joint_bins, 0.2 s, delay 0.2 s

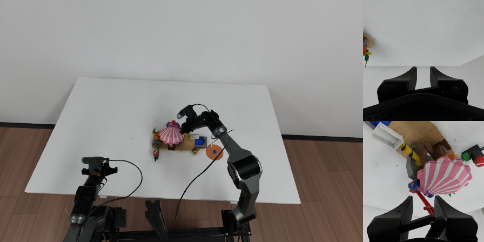R joints 23 104 -86 24 48 -32, 409 -56 191, 35 44 -83, -71 70 7, 31. L joints -2 34 -15 6 21 -6, 216 314 175, 80 7 -59, -7 100 2, 20. Camera -156 -22 1053, 57 -2 -82, 1 -100 3

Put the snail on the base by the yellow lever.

119 132 132 134 139 187 83 128 128 128 128 128 128 53
